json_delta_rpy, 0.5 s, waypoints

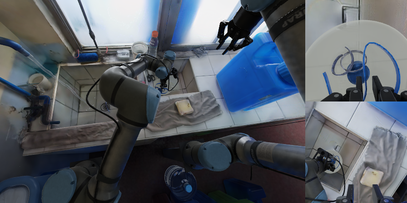R 418 -397 693, 0 0 -100, -88 -47 0, 30. L 539 -235 179, -21 4 -98, -98 -1 21, 18. Camera 73 -1 1060, 36 -14 -92, -17 -98 8

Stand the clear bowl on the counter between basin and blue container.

{"left": {"position": {"x": 18.2, "y": 37.1, "z": 177.9}, "rotation": {"roll": -2.0, "pitch": -11.6, "yaw": 1.3}}}
